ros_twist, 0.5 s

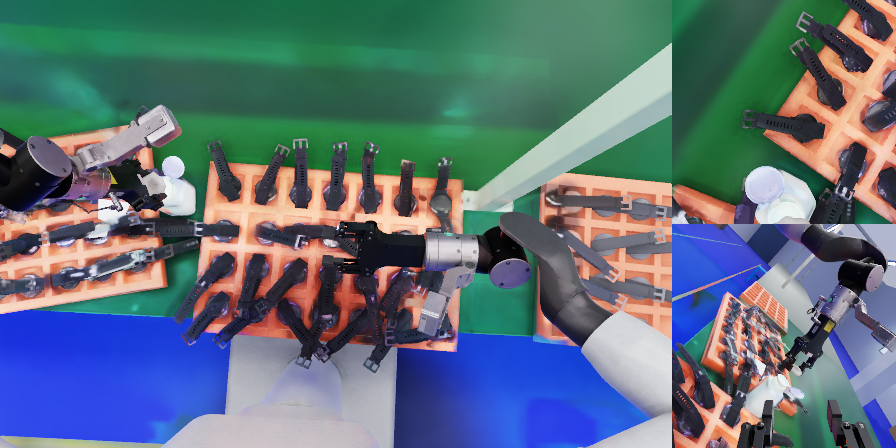R 311 -60 250, 1 100 0, 71 0 71, 45. L 414 252 165, 16 -23 -96, -84 -55 -1, 41. Camera 244 -70 1010, 13 1 -99, 3 -100 0

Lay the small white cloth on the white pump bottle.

right_twist: {linear: {x: 0.000, y: 0.000, z: 0.000}, angular: {x: 0.00, y: 0.00, z: 0.00}}
right_gripper: {position: 0.045}
left_twist: {linear: {x: 0.000, y: 0.000, z: -0.034}, angular: {x: 0.00, y: 0.00, z: 0.00}}
left_gripper: {position: 0.000}
